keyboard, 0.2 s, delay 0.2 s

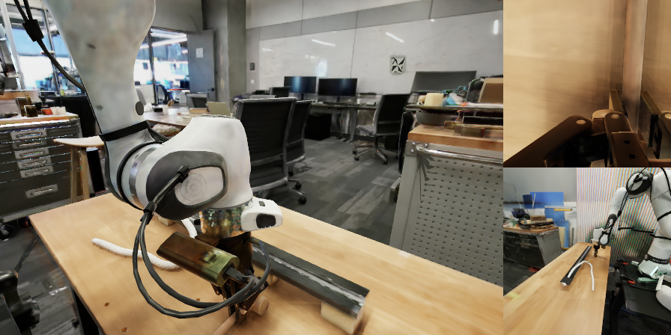R -25 394 376, 8 99 -9, -78 12 62, 11. Camera 410, 0 31 95, 100 0 0

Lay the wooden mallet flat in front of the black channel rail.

> x11
